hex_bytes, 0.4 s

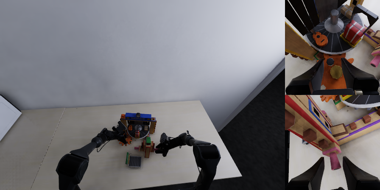R 131 916 324, -75 65 -9, 26 42 87, 36. L -109 875 419, 48 77 42, 67 -1 -74, 36. Camera 971, 2 72 69, 100 -2 0

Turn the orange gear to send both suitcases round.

7F87FD808800800800A6D80480180A800800800A78
